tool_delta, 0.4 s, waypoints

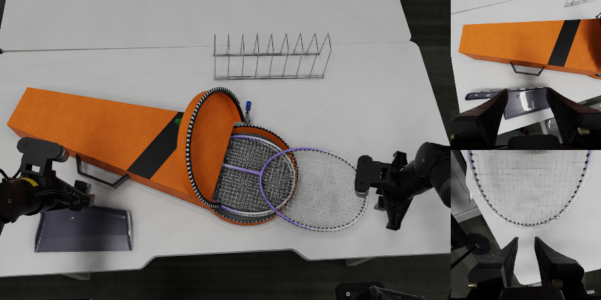R 357 820 241, -4 100 -1, 26 2 96, 29. L -293 742 243, 9 89 46, 98 0 -20, 72. Camera 908, 2 92 40, 100 -2 0

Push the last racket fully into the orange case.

R529502534500499500501 L500500500500500500499
